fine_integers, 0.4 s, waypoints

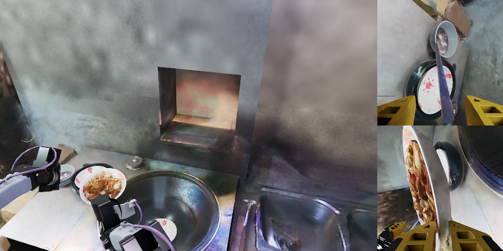R 276 78 186, 74 57 -36, -30 -21 -93, 8. L 315 328 224, 58 50 -65, 63 24 74, 43. Camera -302 -391 943, 83 22 -52, 26 -97 0
27562,7761,18568,-17776,8933,-5896,831,31539,32838,22409,13691,22517,11626,4300

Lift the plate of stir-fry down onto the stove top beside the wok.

23653,12750,12161,-18902,7857,-4788,0,29581,31855,23770,14009,22688,11321,5268
